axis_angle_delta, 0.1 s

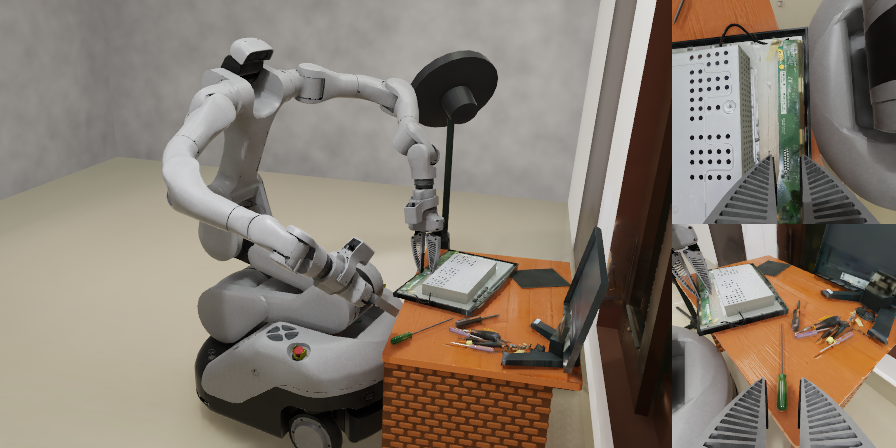R 424 -271 108, 32 70 -64, 91 -42 0, 35. L 352 138 38, 15 -15 -98, -99 4 -16, 27. Base. Camera 1047 -1579 847, -47 81 -34, 86 51 0

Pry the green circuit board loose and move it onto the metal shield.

right position: 0.0 0.0 0.0; gripper: 3.6
left position: 0.0 0.1 0.3; rotation: 0.25 0.97 0.00 1.5; gripper: 0.0
